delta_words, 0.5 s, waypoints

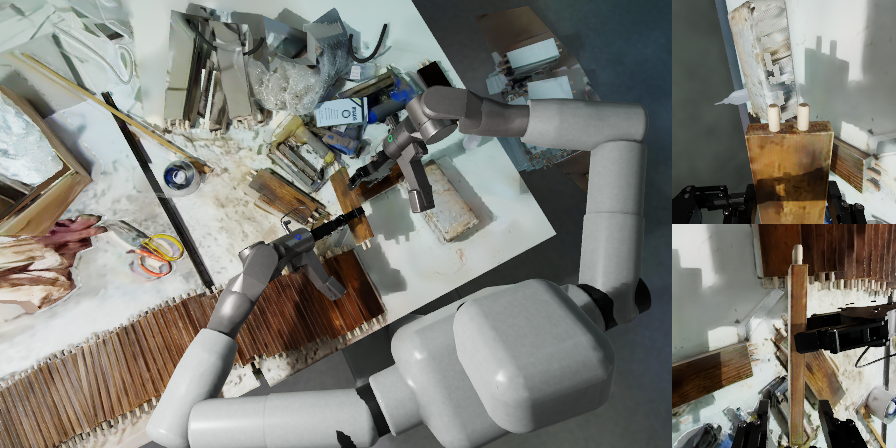R 54 1029 271, -46 85 -26, -80 -52 -30, 42. L 32 1073 202, 72 52 46, -50 85 -19, 59. Camera 1209, 0 99 17, 100 0 0

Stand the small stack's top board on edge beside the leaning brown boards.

R left 24 down 34 near 11 tipaway 0 close 1 L left 1 down 1 near 1 tipaway 0 close 41
